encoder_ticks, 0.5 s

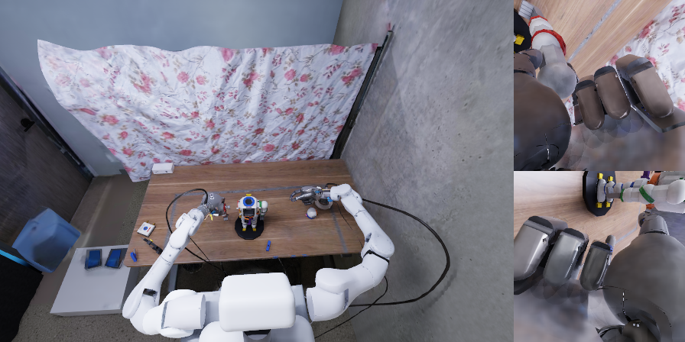R joints -3 -69 -64 -76 52 -7 53, 564 -237 215, -36 89 -29, -66 -2 75, 42, tips -48 -129 238, -48 -182 242, -20 -140 138, -1 -142 133, 16 -149 128. L joints 54 49 7 -133 50 3 -46, 521 164 223, 19 6 -98, 98 -5 19, 27, tips -84 144 212, -85 186 218, -43 152 124, -25 150 119, -8 162 111. Camera -118 13 1284, 65 -4 -76, -6 -100 1
2009,1266,1324,1189,2642,1972,2653,42,-48,-129,238,-48,-182,242,-20,-140,138,-1,-142,133,16,-149,128,2667,2602,2126,536,2620,2083,1521,27,-84,144,212,-85,186,218,-43,152,124,-25,150,119,-8,162,111

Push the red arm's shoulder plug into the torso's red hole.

1995,1271,1342,1189,2640,1968,2656,45,-48,-130,238,-48,-182,242,-20,-140,138,-1,-142,133,16,-149,128,2576,2572,2191,574,2599,2109,1449,0,-84,143,212,-85,186,218,-43,152,124,-25,150,119,-8,162,111
